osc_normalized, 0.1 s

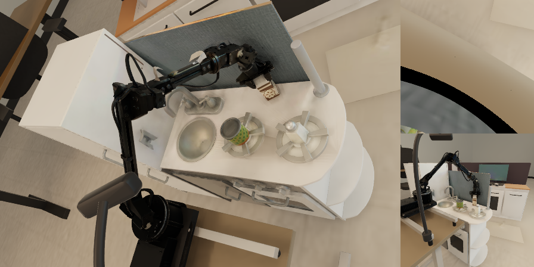R 422 -120 84, 15 8 -99, 44 -90 -1, 37. Camera 4 -500 700, 30 63 -72, 25 -78 -58

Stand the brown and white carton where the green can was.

[0.003, 0.000, 0.063, 0.005, -0.002, 0.001, -0.13]
